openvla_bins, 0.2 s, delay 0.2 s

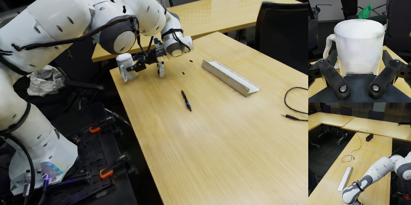R -139 -196 986, -93 26 25, 0 -68 73, 87. Camera 556, -18 -73 -66

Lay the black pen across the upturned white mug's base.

135 107 109 122 144 128 255
